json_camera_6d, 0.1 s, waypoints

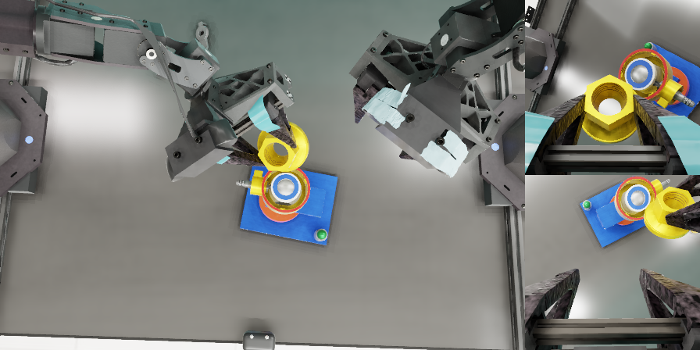R 142 -48 541, -30 41 86, -79 -62 2, 61. L 17 -31 602, 65 51 57, -76 46 45, 44. Camera 811, 1 -18 -98
{"right": {"position": [0.142, -0.048, 0.541], "rotation": [-0.542, 0.673, -0.504, -0.786, -0.618, 0.020], "gripper": 0.061}, "left": {"position": [0.017, -0.031, 0.602], "rotation": [0.034, 0.728, -0.685, -0.763, 0.461, 0.453], "gripper": 0.044}}

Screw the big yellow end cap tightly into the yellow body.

{"right": {"position": [0.107, -0.024, 0.559], "rotation": [-0.412, 0.839, -0.354, -0.857, -0.490, -0.163], "gripper": 0.062}, "left": {"position": [0.019, -0.021, 0.603], "rotation": [0.081, 0.569, -0.818, -0.852, 0.466, 0.239], "gripper": 0.032}}
